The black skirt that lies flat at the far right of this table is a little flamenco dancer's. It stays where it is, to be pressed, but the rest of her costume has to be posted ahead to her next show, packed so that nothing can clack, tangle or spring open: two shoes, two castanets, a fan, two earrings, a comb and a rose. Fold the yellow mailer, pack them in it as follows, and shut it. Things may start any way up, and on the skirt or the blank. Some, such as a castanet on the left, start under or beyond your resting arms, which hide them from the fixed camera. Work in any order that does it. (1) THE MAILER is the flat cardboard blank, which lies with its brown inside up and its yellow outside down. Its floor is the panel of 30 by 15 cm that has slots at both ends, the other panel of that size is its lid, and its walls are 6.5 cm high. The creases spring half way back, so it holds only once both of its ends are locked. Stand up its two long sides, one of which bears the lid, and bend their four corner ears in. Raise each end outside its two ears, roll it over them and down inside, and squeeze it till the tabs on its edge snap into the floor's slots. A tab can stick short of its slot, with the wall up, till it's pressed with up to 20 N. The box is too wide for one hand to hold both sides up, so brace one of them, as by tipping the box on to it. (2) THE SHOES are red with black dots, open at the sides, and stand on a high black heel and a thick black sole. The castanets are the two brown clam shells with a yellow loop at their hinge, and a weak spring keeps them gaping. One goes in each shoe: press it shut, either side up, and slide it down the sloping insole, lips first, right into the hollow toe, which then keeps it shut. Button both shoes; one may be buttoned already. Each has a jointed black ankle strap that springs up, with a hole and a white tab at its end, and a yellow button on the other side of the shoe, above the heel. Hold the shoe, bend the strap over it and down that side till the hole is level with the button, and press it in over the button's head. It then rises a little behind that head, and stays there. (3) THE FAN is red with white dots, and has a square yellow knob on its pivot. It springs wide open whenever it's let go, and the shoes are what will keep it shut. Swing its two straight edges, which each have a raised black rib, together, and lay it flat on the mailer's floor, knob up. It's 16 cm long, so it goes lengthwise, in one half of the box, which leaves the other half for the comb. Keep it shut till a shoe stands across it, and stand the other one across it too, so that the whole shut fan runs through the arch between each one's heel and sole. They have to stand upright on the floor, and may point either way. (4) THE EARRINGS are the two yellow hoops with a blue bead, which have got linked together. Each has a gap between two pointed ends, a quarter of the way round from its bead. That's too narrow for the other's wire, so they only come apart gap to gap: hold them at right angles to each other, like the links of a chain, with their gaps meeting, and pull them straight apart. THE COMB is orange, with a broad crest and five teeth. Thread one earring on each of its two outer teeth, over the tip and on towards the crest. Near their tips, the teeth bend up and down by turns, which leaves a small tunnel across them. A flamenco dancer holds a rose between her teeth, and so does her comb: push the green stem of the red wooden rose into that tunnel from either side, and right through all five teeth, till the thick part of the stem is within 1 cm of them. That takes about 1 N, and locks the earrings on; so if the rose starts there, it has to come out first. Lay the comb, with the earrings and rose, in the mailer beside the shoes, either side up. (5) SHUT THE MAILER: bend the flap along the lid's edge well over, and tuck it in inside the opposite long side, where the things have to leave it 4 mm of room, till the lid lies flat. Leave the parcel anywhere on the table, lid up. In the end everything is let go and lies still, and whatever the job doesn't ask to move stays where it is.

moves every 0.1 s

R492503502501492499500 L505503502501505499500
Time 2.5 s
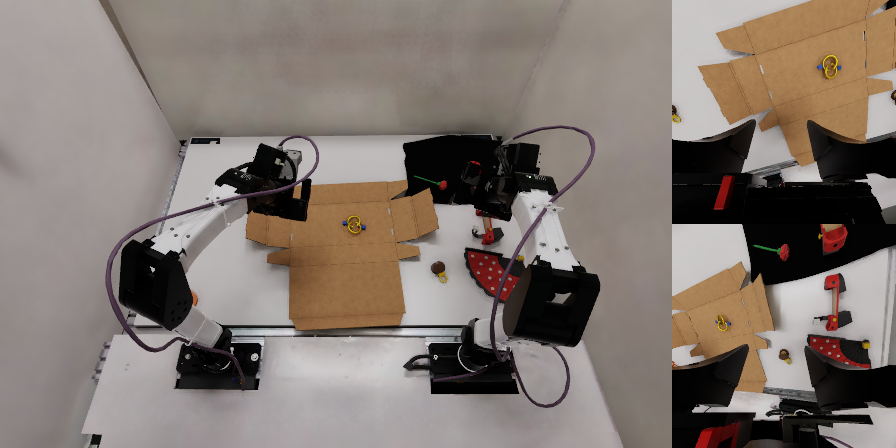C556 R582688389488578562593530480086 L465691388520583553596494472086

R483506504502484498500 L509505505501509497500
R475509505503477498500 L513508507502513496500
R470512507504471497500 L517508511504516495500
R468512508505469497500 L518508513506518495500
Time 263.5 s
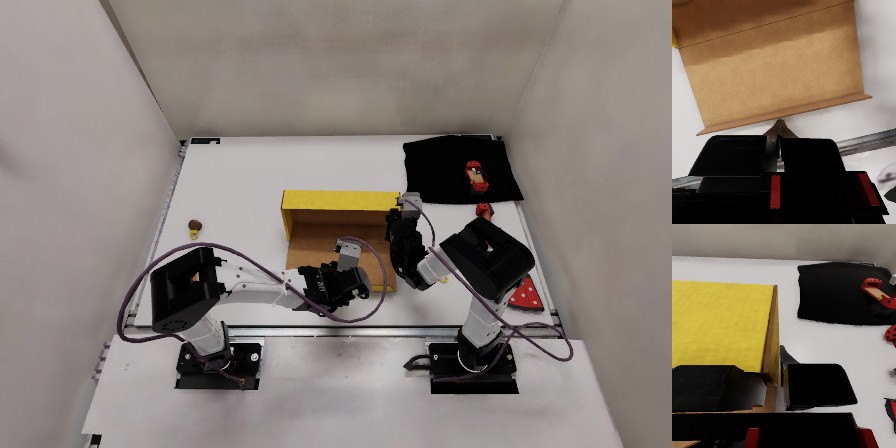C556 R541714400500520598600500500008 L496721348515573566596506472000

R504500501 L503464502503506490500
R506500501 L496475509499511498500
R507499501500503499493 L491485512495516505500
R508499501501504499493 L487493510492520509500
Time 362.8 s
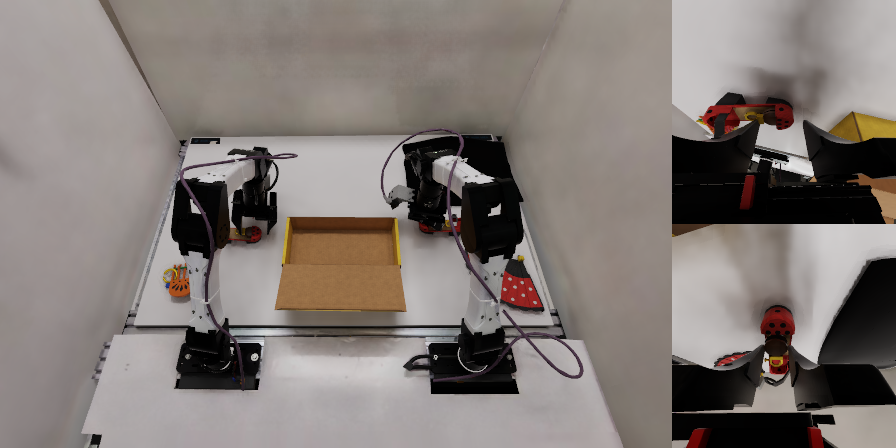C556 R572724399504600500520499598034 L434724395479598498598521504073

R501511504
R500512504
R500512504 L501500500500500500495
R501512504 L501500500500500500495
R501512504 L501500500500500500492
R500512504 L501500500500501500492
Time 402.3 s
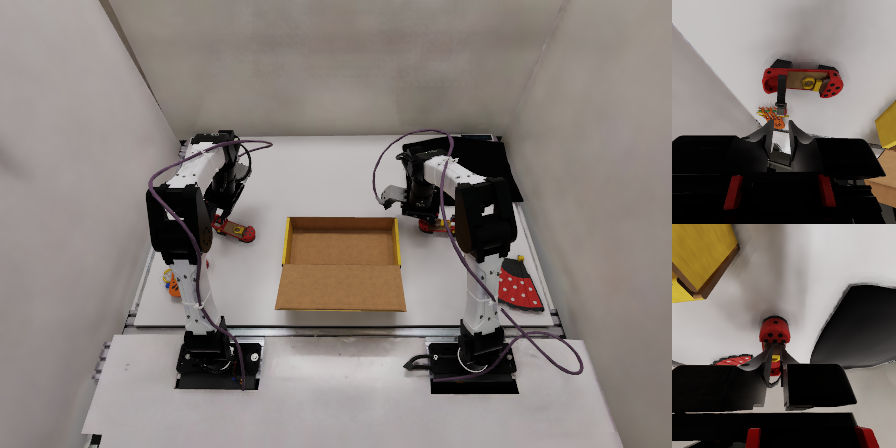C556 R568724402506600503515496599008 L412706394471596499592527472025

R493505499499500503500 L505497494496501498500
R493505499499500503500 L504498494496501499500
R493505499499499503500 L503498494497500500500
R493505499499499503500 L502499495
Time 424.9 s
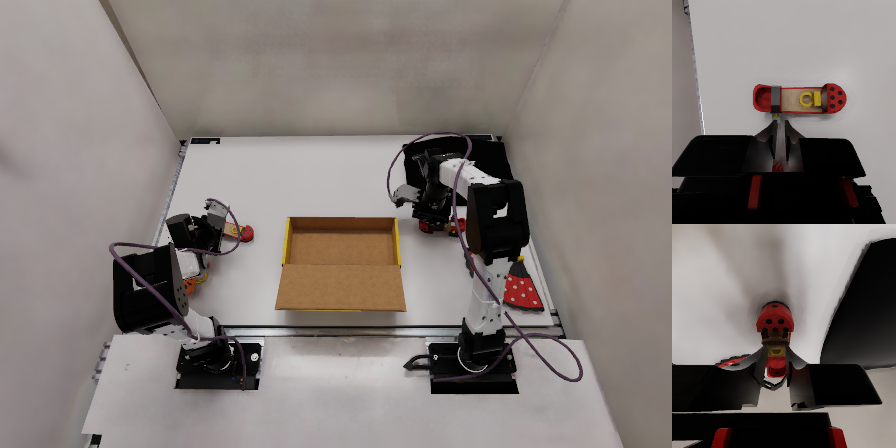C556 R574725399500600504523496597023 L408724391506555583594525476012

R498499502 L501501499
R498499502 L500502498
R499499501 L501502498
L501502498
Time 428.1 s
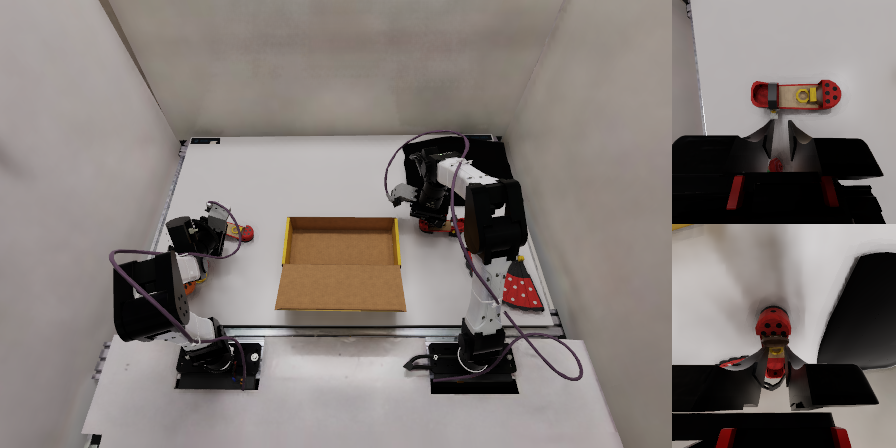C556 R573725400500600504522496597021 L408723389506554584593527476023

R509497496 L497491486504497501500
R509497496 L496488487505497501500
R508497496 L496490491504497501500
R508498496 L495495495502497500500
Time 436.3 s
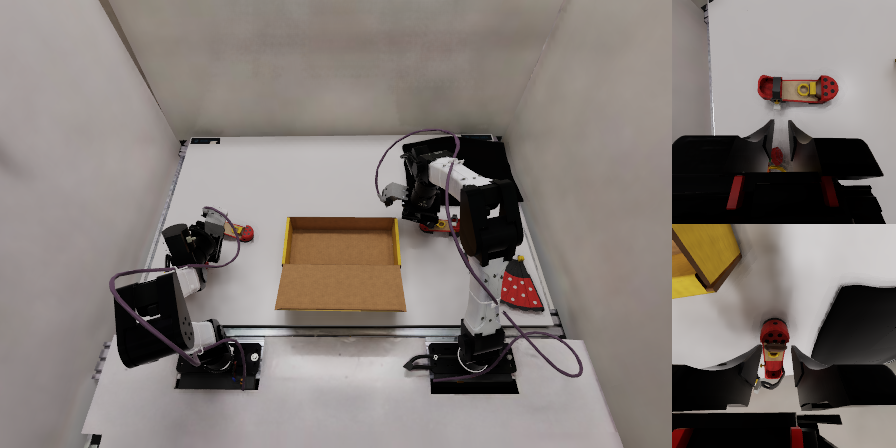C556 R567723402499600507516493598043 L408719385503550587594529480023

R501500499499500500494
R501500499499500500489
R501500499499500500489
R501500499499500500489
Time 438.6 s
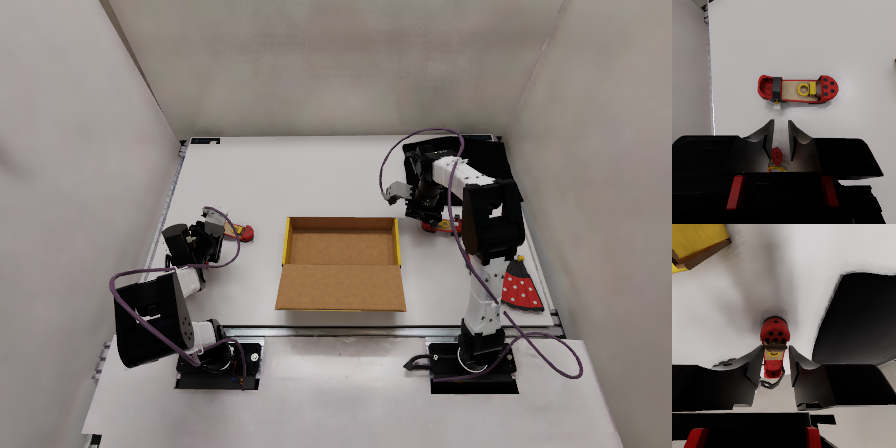C556 R569723402500600507519493598035 L408719385503550587594529480023

R505495493
R505495494
R503496496
R501497499
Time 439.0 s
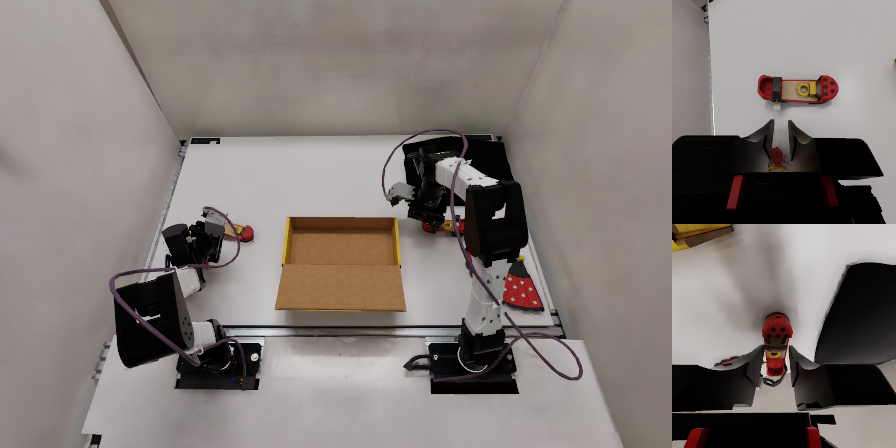C556 R571722401500600507520494598035 L408719385503550587594529480023

R499497499
R499497500
R499497500
R499497500
R499497500
R499497500
R499497500
R499497500
R499498501
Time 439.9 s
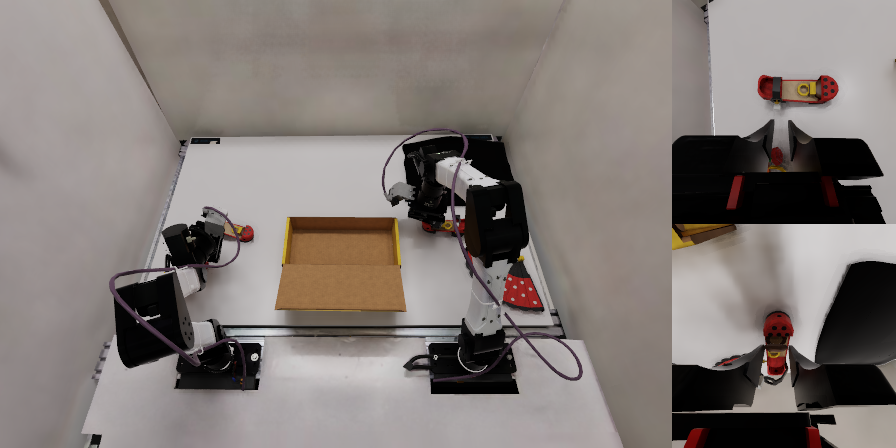C556 R571722400500600506520494598035 L408719385503550587594529480023

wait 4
R502500501500501500500
R505500501500502500500
R508500501
R508500501501502500500
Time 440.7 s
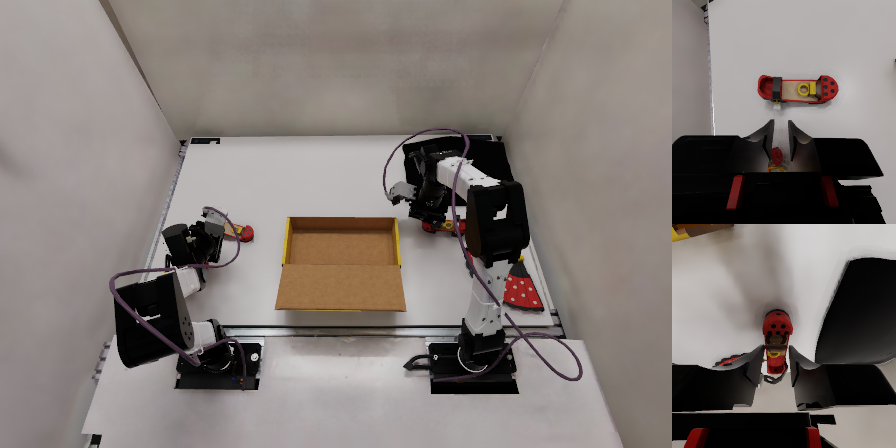C556 R572722400500600507521494598035 L408719385503550587594529480023

R506500501
R503500500
R501499502
R501499503
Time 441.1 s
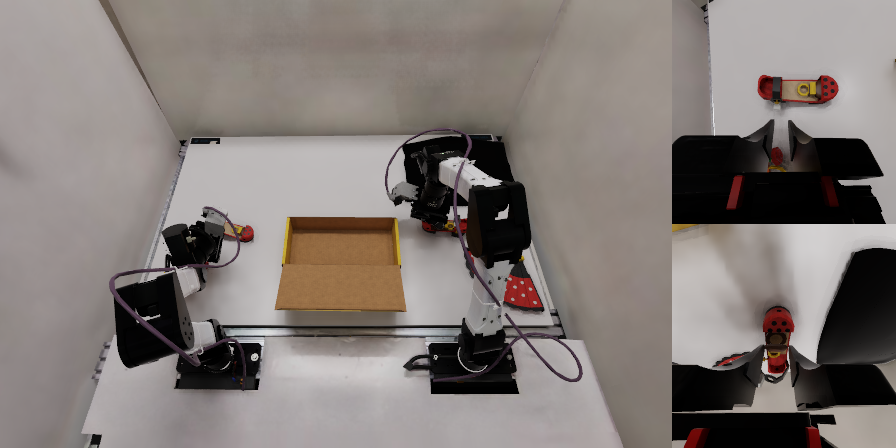C556 R573722400500600506522494597035 L408719385503550587594529480023

R501499503
R501500503
R501500503
R501500503
R501499503
R501500503
R501499503
R501499503
R501499503
R501500503
R501500503
R501502504500501500500
R501504505
R500507505
R500510505498500500500
R500510505
R500513505
R500516504497501500500
R500516504497501500500
R499516505497500500500
R499515505
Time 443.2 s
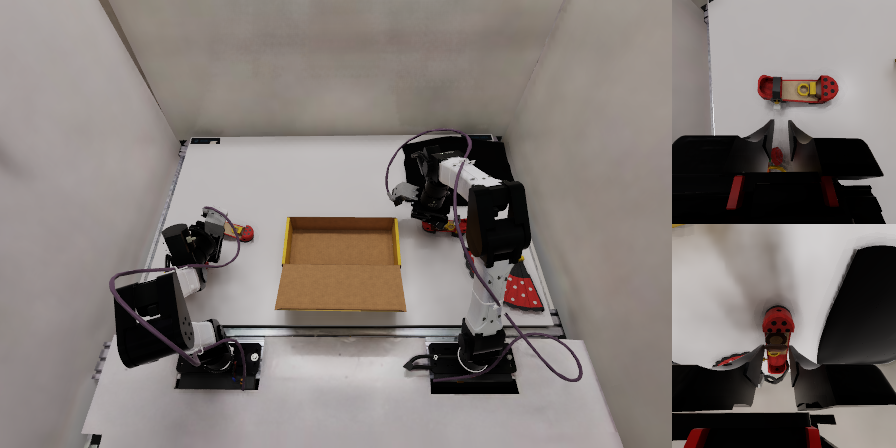C556 R573722400500600506522494597035 L408719385503550587594529480023

R499515505
R499515505
R499515505
R499515505
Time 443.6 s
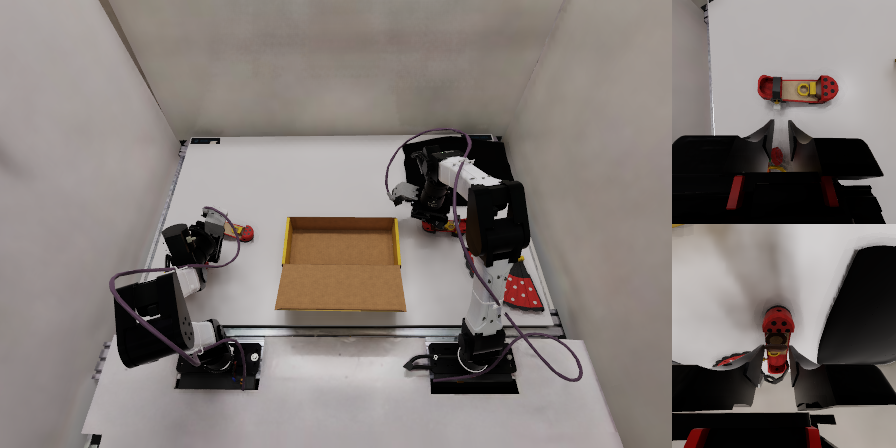C556 R573722400501600505522495597035 L408719385503550587594529480023

R499514504
R499514504
R500514504
R500514504
R500514504
R500514504
R500514504
R500514504
R500514504
R499514504
R499514504500500500508
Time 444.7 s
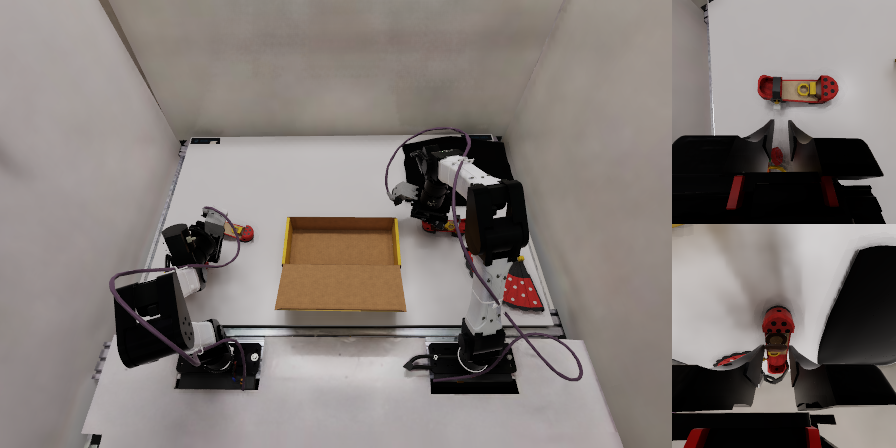C556 R573722400501600504522496597035 L408719385503550587594529480023

R499514505
R499514505
R498513504
R498510504
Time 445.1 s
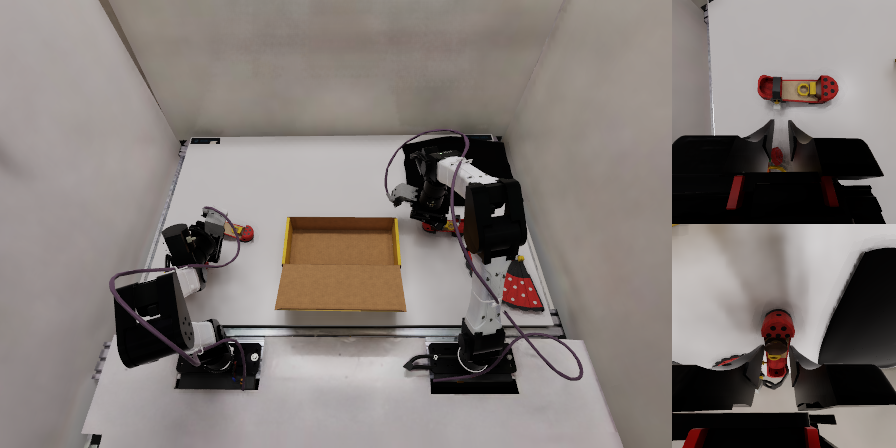C556 R573724400501600503522497597036 L408719385503550587594529480023

R498507504
R498507504
R498507503
R498507503
R498507503
R498507503
R498507503
R498507503
R498506502
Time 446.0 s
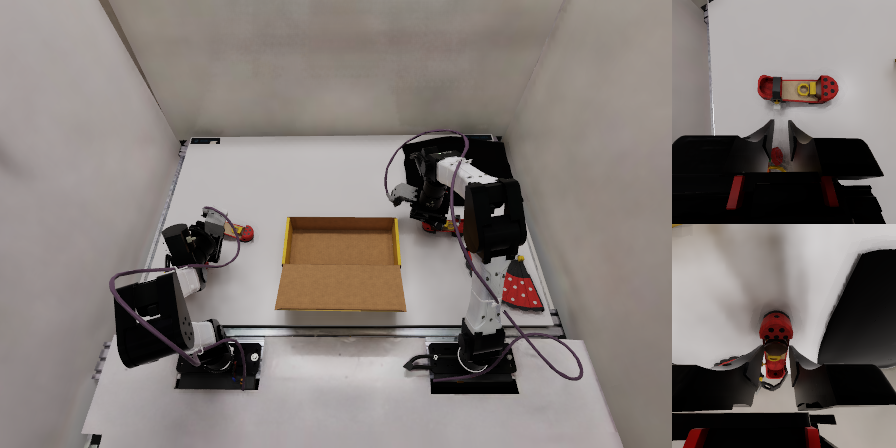C556 R573725400501600503523497597035 L408719385503550587594529480024

R499505501
R499505501
R499505501
R499504501
R499504501
R499504501
R499504501
R499504501
R499504501
R499504501
R499504501
R499504501
R499506501499500500500
R499508501
R499508501
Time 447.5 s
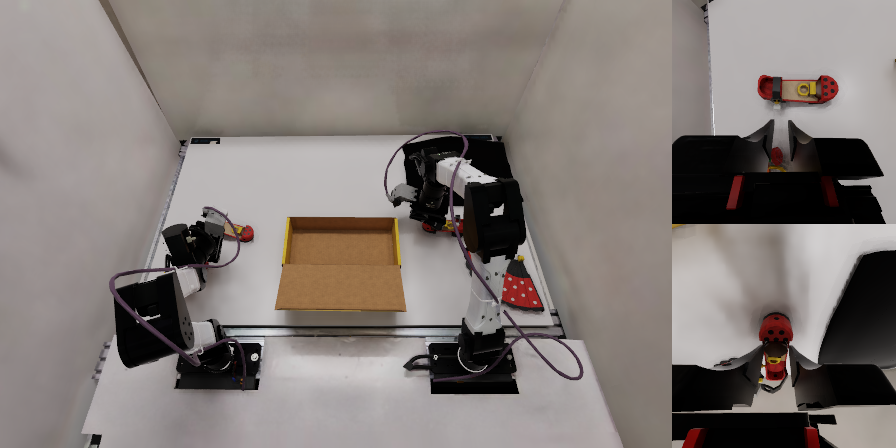C556 R573726401501600503523497597036 L408719385503550587594529480024

R499506501
R499502501
R499502501
R500502501
R500502501
R500502501
R499502501
R499502501
R499502501
R500502501
R500502501
R500502501
R499502501
R499502501
R497502501500499500500
R495501502
R493502503500498500500
R492502503500497500500
R489503504500497500500
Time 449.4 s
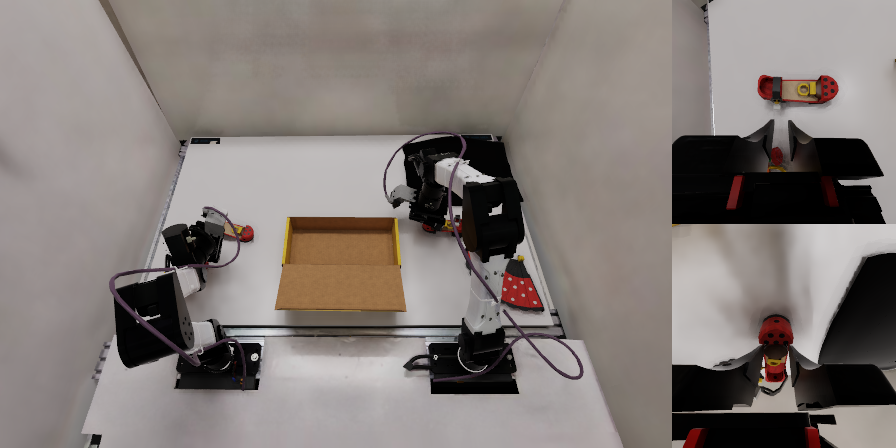C556 R573726401502600503522497597036 L408719385503550587594529480024

R487503505500496501500
R487503505500497502500
R488503504500497503500
R488503504500498504500
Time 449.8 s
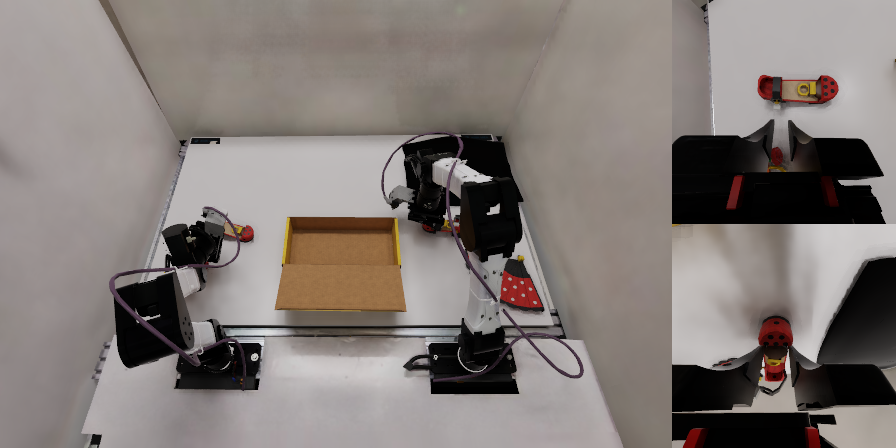C556 R573726401504600502521497598036 L408719385503550587594529480024

R488503504500498504500
R489503504500498504500
R488503504500498504500
R488503504501498504500
R489503504500498504500
R488503504500498504500
R488503504501498504500
R488503504501498504500
R489503504501498504500
R489503504501498504500
R488503504501498504500
R488503504501498504500
R488502504501498504500
R487501503501497504500
R487501503501497504500
R487501503501497504500
R487501503501497504500
R487501503501498504500
R487501503501498504500
R488501503501498504500
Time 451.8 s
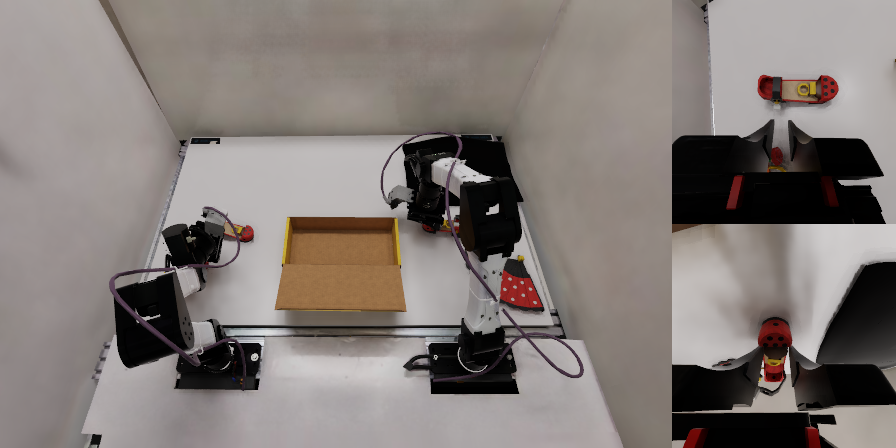C556 R572727401504600503521497598036 L408719385503550587594529480024

R489500502500498504500
R489500502500498504500
R489500502500498504500
R489500502500498504500
R489500502500498504500
R489500502500498504500
R489500502500498504500
R489500502500498504500
R489500502500498504500
R489500502500498504500
R487501502500497504500
R485501502500497504500
R483502502500496504500
R481502502500496504500
R481502502500496504500
R482502502500496504500
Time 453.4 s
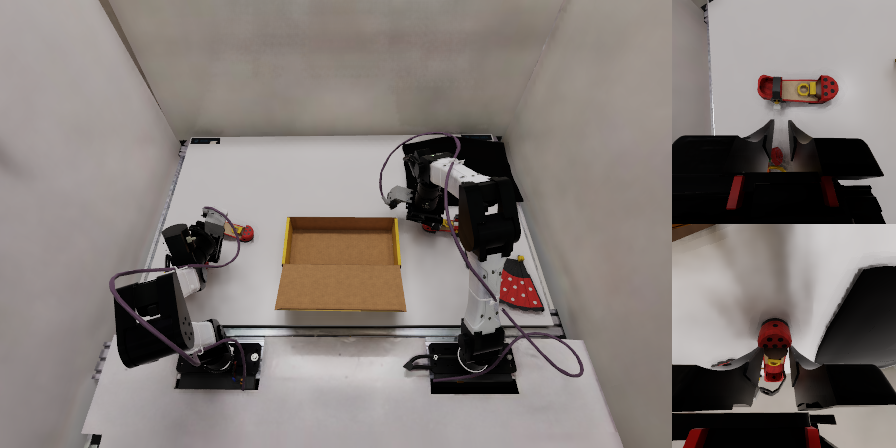C556 R572727402505600503520496598035 L408719385503550587594529480024

R482502502500497505500
R482502501500497505500
R482502501499497505500
R483502501500497505500
R483502501499497506500
R483502501499497506500
R483502501499497506500
R483502501499497506500
R483502500499497506500
R483502500499497506500
R483502500499497506500
R483502500500497506500
R483502500500497506500
R485502501500497509500
R486501501501497512500
R487501501502497515500
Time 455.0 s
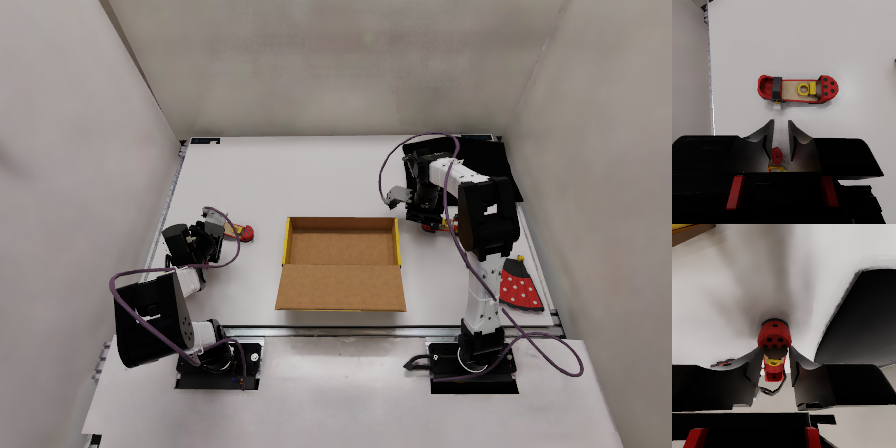C556 R571727402505600503519496598035 L408719385503550587594529480024

R488500501503497519500
R486500501503496520500
R486500501503497521500
R485500501504497520500
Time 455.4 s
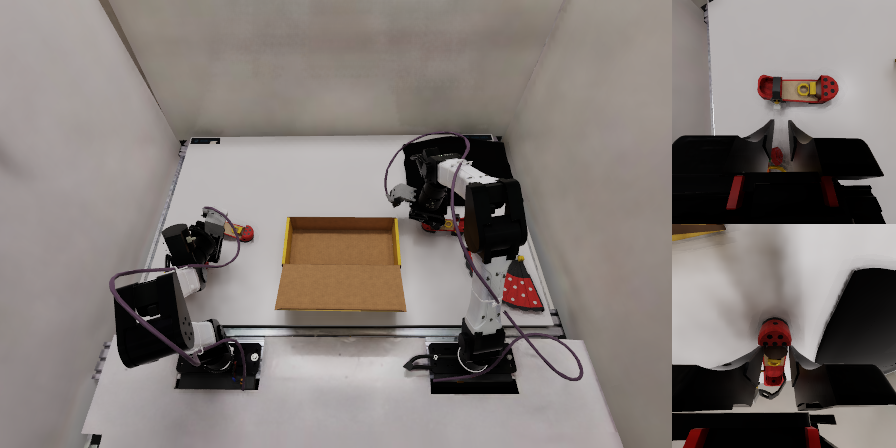C556 R571726402494600506519496598035 L408719385503550587594529480024

R485500501504497520500
R485501501504497520500
R485501501504497520500
R484501501503497519500
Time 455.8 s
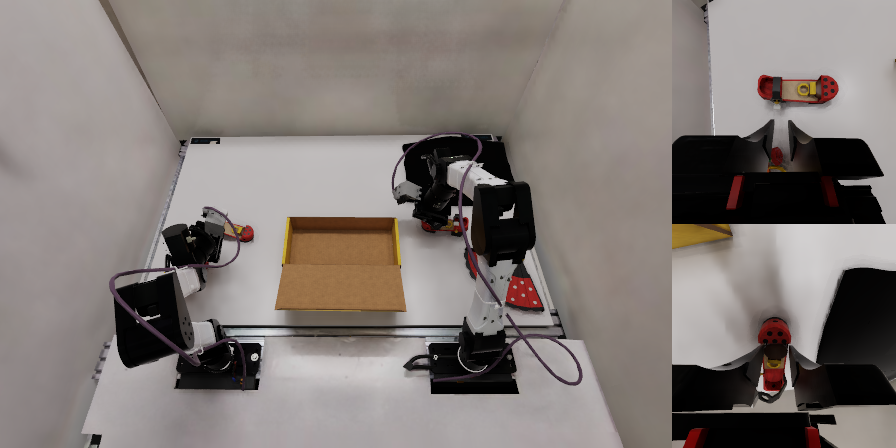C556 R571726402482598509520494598035 L408719385503550587594529480024

R483501501503496517500
R482502501502496514500
R481502501502496511500
R481503501502496509500
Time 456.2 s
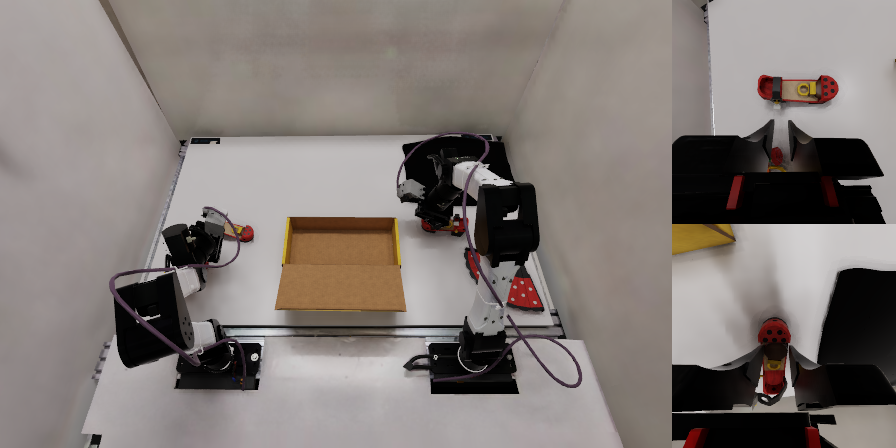C556 R571726402476597510521495598035 L408719385503550587594529480024

R481502501502496509500
R482502501502497509500
R481503501502496509500
R482503501502496509500
R482503501502496509500
R482503501501496509500
R482503501501496509500
R482502501501497509500
R481502501501496509500
R482502501501496509500
R482502501501496509500
R482502501501496509500
R481503501501496509500
R482503501501496509500
R485502501500497505490
R487502500499497502490
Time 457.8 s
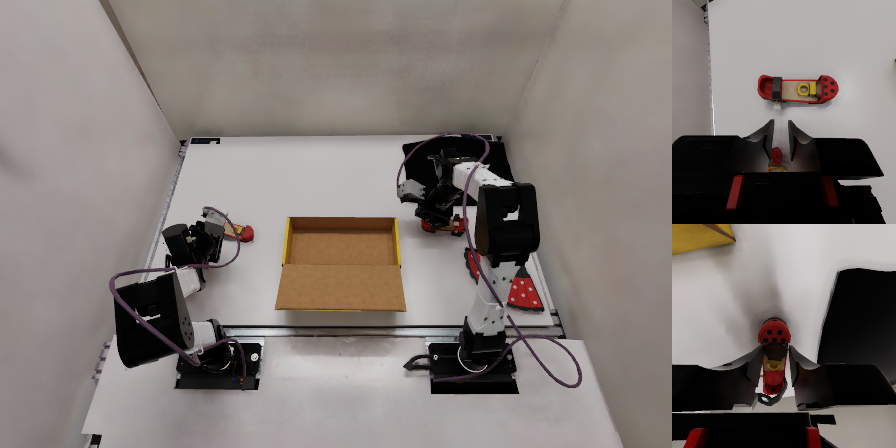C556 R571726402476597511521494598035 L408719385503550587594529480024

R490502500499497498490
R493502500498497495490
R493502500498497494490
R494502500497498494490
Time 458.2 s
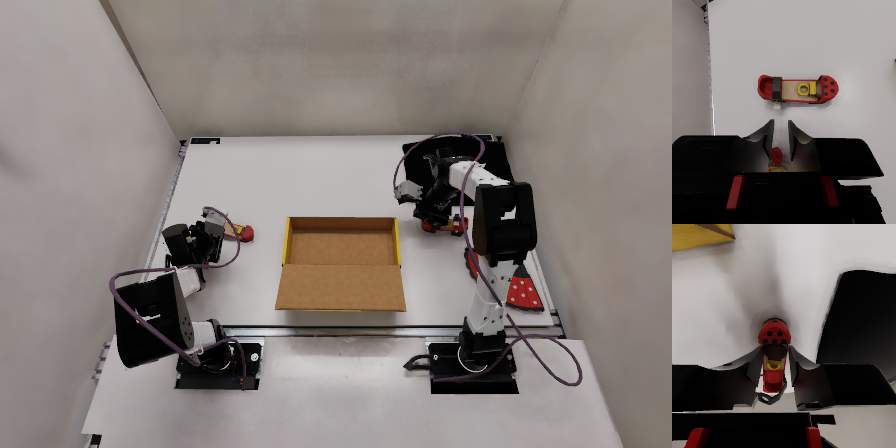C556 R571726402480598509519494598035 L408719385503550587594529480024

R492501500498498497490
R490501500
R490501500
R490500500
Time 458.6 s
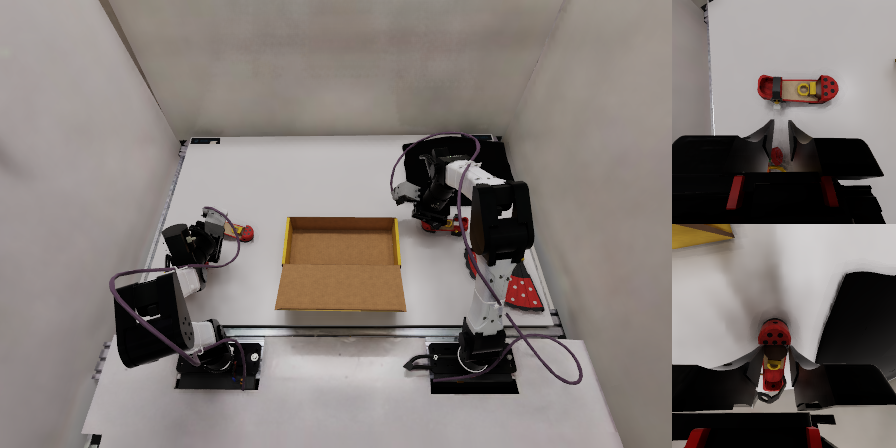C556 R571726402485598508518495598035 L408719385503550587594529480024

R490500501
R490500501
R490500500
R490500500
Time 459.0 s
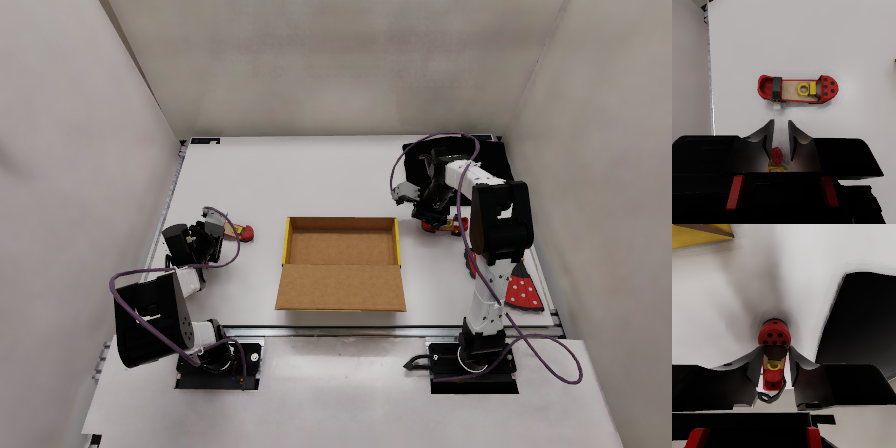C556 R571726402485599508518495598035 L408719385503550587594529480024

R490500500
R490500500
R490500500
R490500500
R490500500
R490500500
R490500500
R490500500
R490500500
R489501501
R487501501500499503490
R486501501500499504490
R485501501500499505490
R483501502500499506490
R482501502500499506490
R482501502500499506490
R482501502500499506490
R482501502500499506490
R482501502500499506490
R482501502500499506490
R482501502500498506490
R482501502501498506490
R482501502500498506490
R482501502500498506490
R482501502500498506490
R482501502500498506490
R482501502501498506490
R482501502501498506490
R482501502500498506490
R482501502500498506490
R482500501501498506490
R483498501501498506490
R483498501500498506490
R483498501500498506490
R483499501500498506490
R483498501501498506490
R483498501501498506490
R483498501501498506490
R483499501500498506490
R483498501501498506490
R483499501500498506490
R483499501500498506490
R483499501500498506490
R483498501501498506490
R483499501500498506490
R483499501501498506490
R483498501501498506490
R481499501500498506490
R480500501500498506490
R479500502500498505490
R478501502500498505490
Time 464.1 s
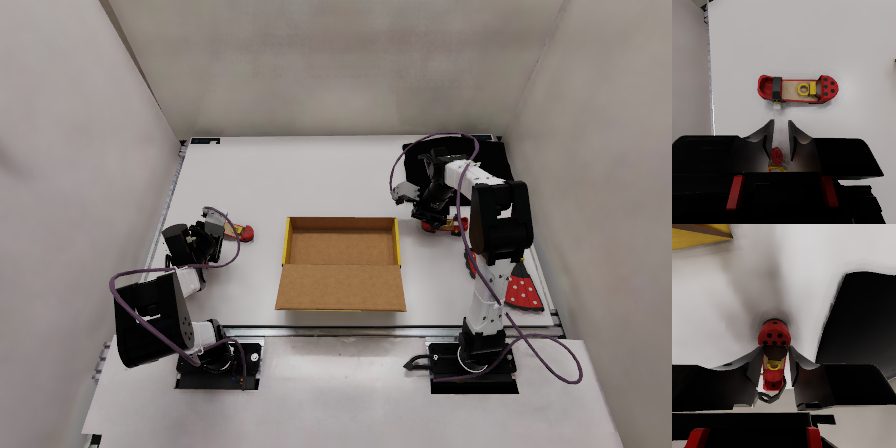C556 R571726402486599508518495598035 L408719385503550587594529480024

R478501502500498505490
R479501501500499506490
R480501501500499506490
R481501501500499506490
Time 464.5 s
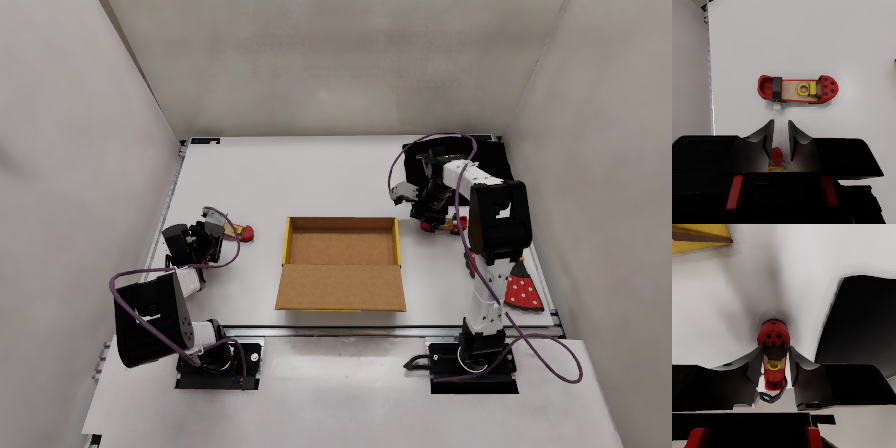C556 R570726402486599508518495598035 L408719385503550587594529480024

R481501501500499506490
R481501501500499506490
R481501501500499506490
R481501501500499506490
R481501501500498506490
R481501501500498506490
R481501500500498506490
R481501500500498506490
R481501500500498506490
R481501500500498506490
R481501501500498506490
R483500501501498512508
R484500501502498518500
R485500500503498524500
R486500500504497529500
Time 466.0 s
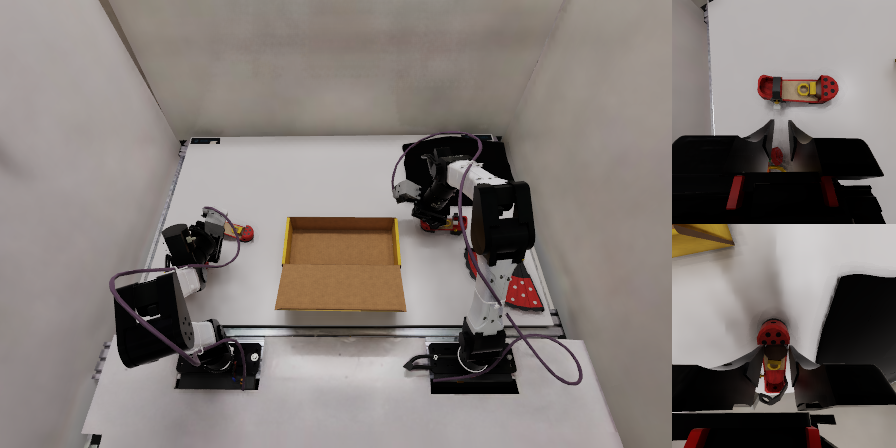C556 R570726403478597510520495598035 L408719385503550587594529480024

R486500500505496530500
R488501500505495529500
R487501500504495522508
R488502500503495515500
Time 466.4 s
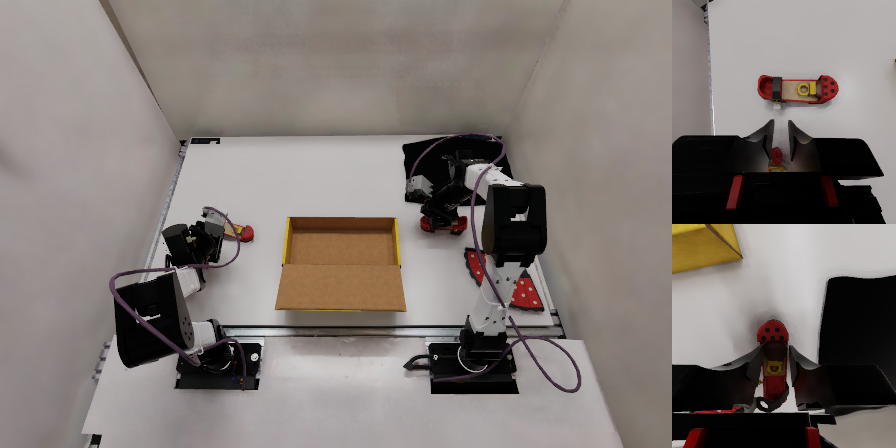C556 R570726403457589514522496597035 L408719385503550587594529480024

R489502500502495508500
R490503499502495505500
R491503498501496504500
R492503497500496503500
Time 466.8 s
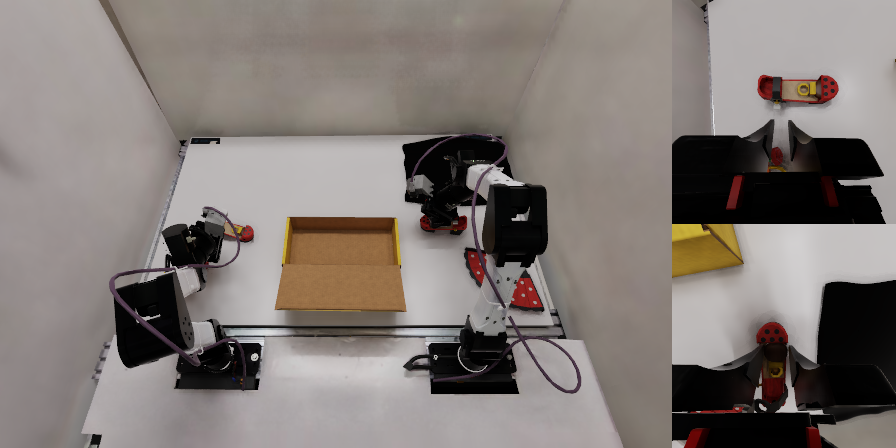C556 R569726403454587514521495598035 L408719385503550587594529480024

R492503497500496503500
R493503497500497503500
R493503497500497503500
R493503497500497503500
R493502497500497503500
R493502497500497503500
R493503497500497503500
R493503497500497503500
R493503497500497503500
R493503497500497503490
R493503497500497503490
R494502497499497498490
R494502496498497493490
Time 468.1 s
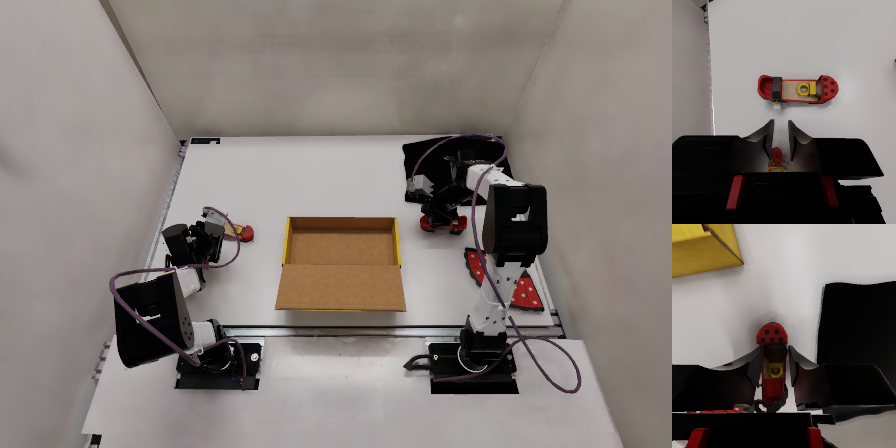C556 R569726403454588514521495598034 L408719385503550587594529480024

R495502496497497488490
R496502495496497484490
R497502495495498484490
R499502493494500484490
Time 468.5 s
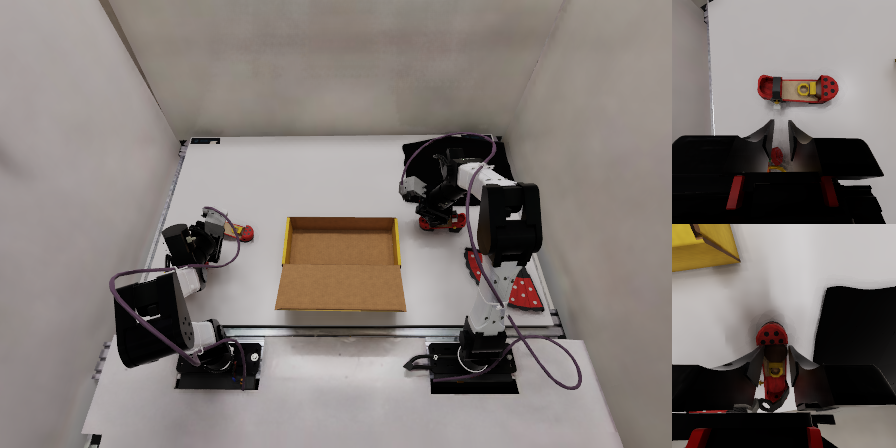C556 R568726404465593513517493598034 L408719385503550587594529480024

R497502492494501489490
R495502492495501494490
R492502493496501498490
R489502493496501500490
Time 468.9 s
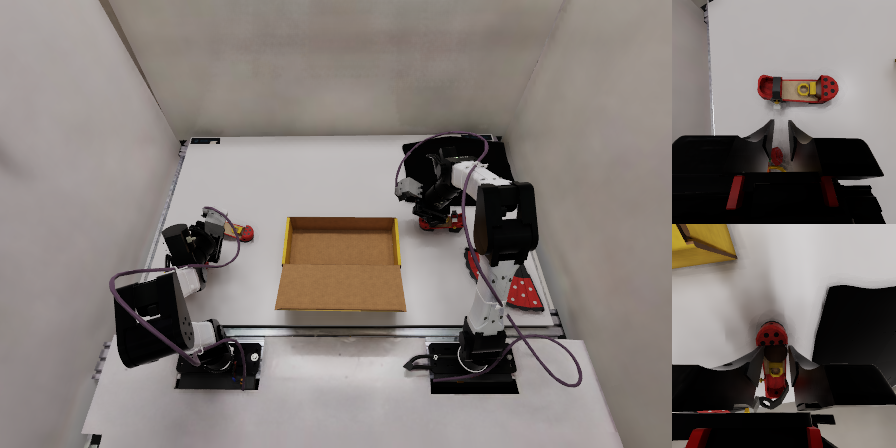C556 R568726404471595512517493598034 L408719385503550587594529480024

R489502493496501500490
R489502493496500501490
R490502493496500501490
R490502493496499501490
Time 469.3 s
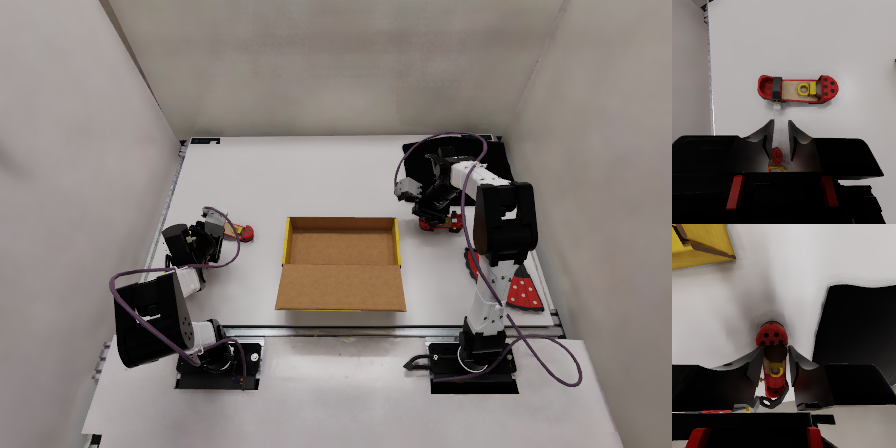C556 R568726404473595512518493598034 L408719385503550587594529480024

R490502493496499501490
R489502493496499501490
R489502493496499502490
R490502493496499502490
R490502493496499502490
R490502493497499502490
R489502493497499502490
R490502493496499502490
R489502493496499502490
R490502493497499502490
R490502493497499502490
R490501494497499504490
R490501495497499507490
R490501495497499510490
R490500496497499512490
R490500496497498514490
R490499497497498514490
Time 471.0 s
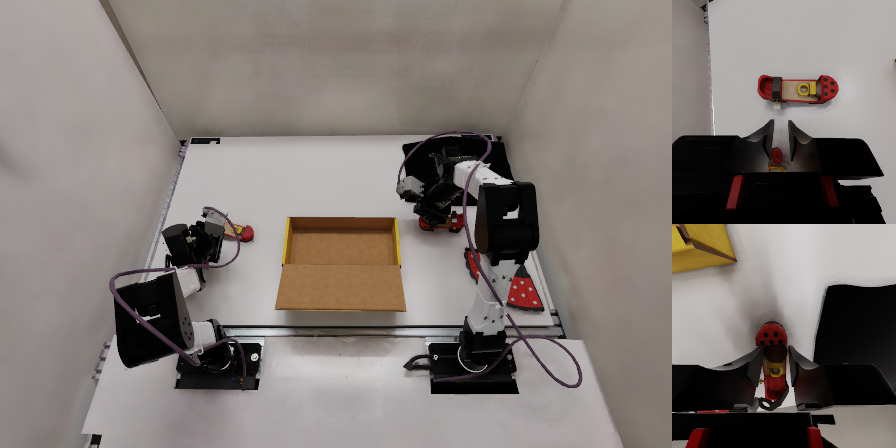C556 R568726404468594512519494598034 L408719385503550587594529480024

R490499496498497512490
R490499496498497509490
R490499496498497506490
R490499496498497505490
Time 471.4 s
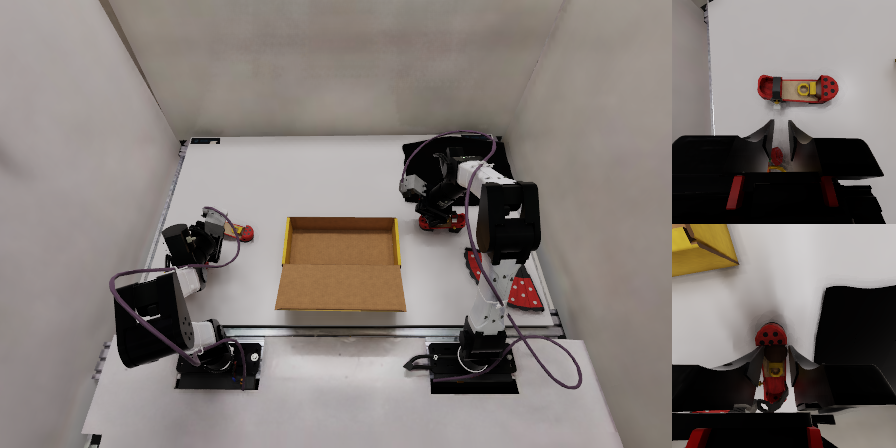C556 R568726405462592512520495598034 L408719385503550587594529480024

R491499496498498505490
R491499496498498505490
R490499496498498505490
R490499496498498505490
R491499496498498505490
R491499496498498505490
R491499496498498505490
R490499496498498505490
R491499496498498505490
R491499496498498505490
R491499496498498505490
R495500498499499502514
R498501501500500500508
R498499501501500500520
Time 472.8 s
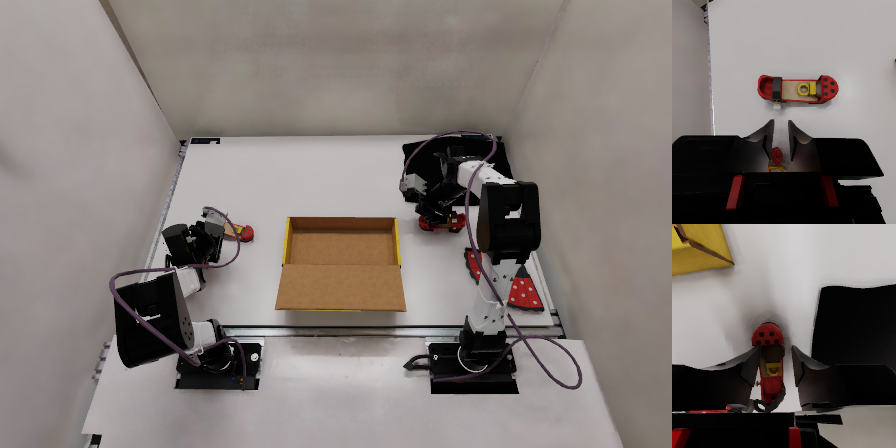C556 R568726406463592514520493598045 L408719385503550587594529480024

R497497496499500500511
R497484495503500501510
R497470491505499501500
R497464490504503500500
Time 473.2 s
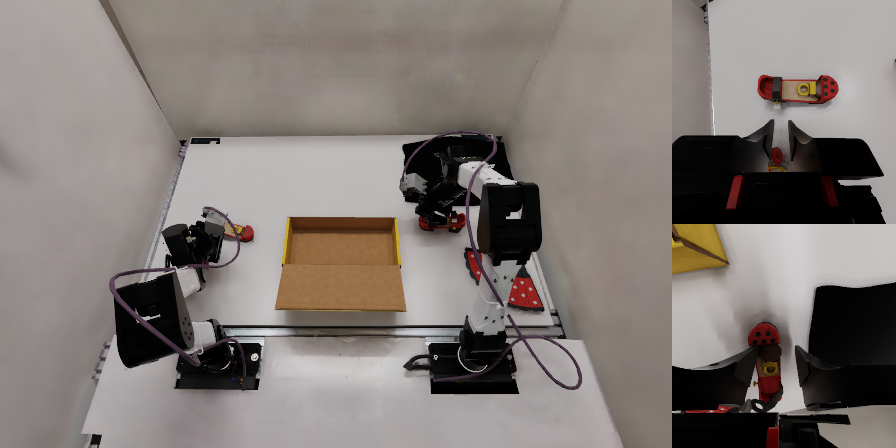C556 R569725407463591517520490598055 L408719385503550587594529480024

R497458490503507500500
R497461492499514498500
R499467491494520497500
R501472491491524495500
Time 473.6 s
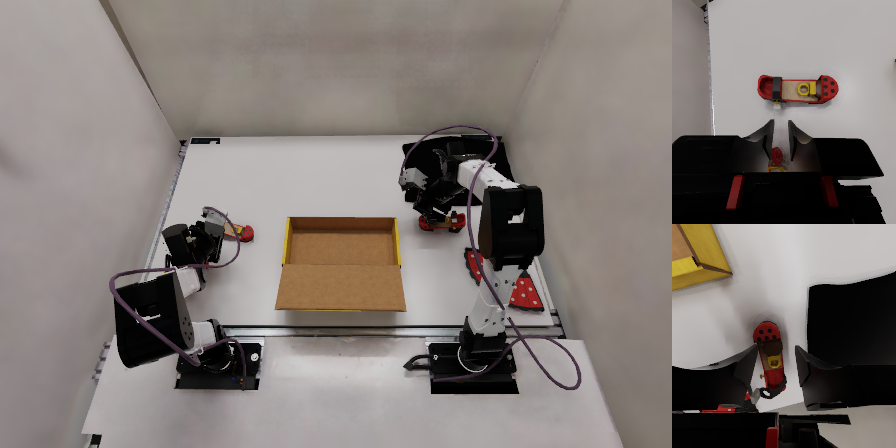C556 R567721407465591520527490596055 L408719385503550587594529480024

R503474492490527495500
R504480489488528494500
R505485486487529494500
R505488485486530494500
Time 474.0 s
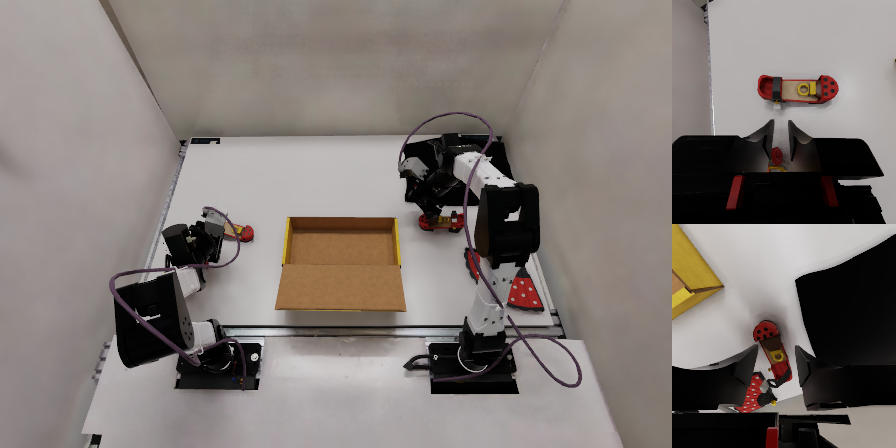C556 R567717408474594521551495586055 L408719385503550587594529480024

R506487485487530493500
R506485486489531493500
R506484486490531492500
R506483485490531492500
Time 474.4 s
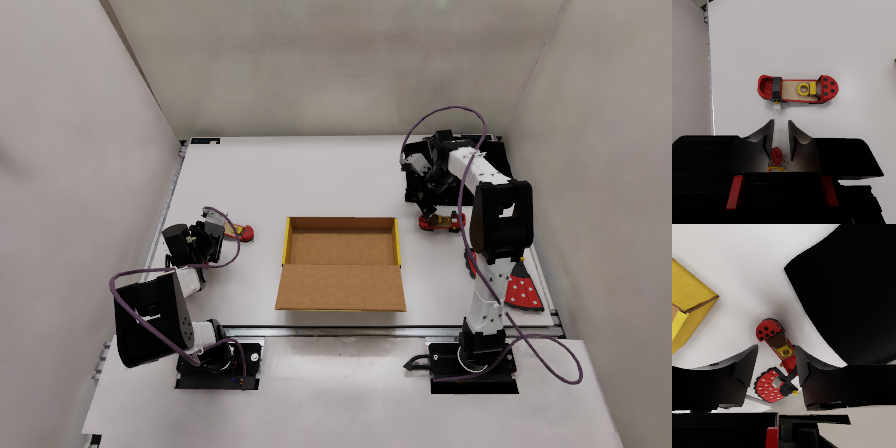C556 R567717407483597518571499570055 L408719385503550587594529480024

R506483486491531492500
R506483486492531491500
R507483485493531491500
R507483485493531490500
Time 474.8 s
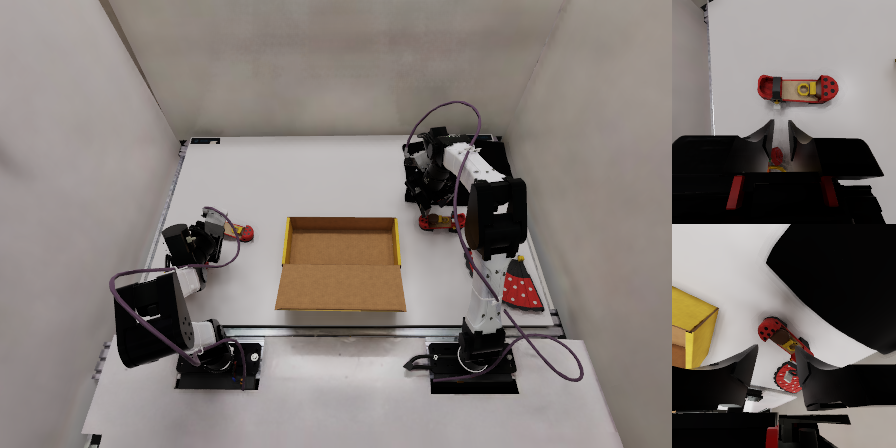C556 R567716406493599516587498549055 L408719385503550587594529480024

R507482486494531490500
R508482486495531489500
R508482485496531489500
R508481485497531488500
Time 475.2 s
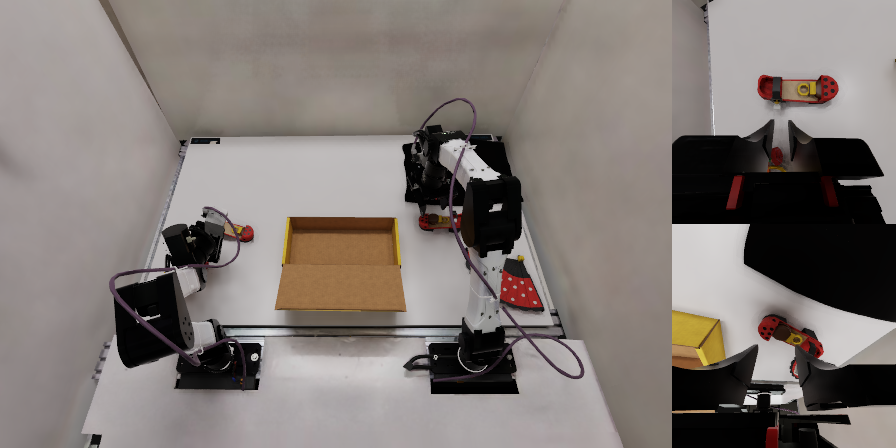C556 R567716405503599513597494524055 L408719385503550587594529480024

R508481486497531488500
R508480487498531487500
R509481486499530487500
R507488487498525489511
